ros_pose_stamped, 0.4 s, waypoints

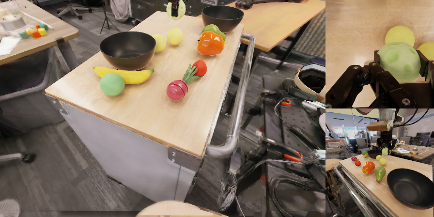R 588 -118 109, 1 1 -100, 3 100 1, 54. Camera 389 460 294, 27 -60 -75, -92 -40 -1
pose: {position: {x: 0.5880, y: -0.1177, z: 0.1087}, orientation: {x: 0.016, y: 1.000, z: 0.006, w: 0.003}}
gripper: {position: 0.0537}

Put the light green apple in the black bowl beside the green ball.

pose: {position: {x: 0.6324, y: 0.0480, z: 0.1152}, orientation: {x: 0.276, y: 0.961, z: 0.000, w: -0.001}}
gripper: {position: 0.0133}
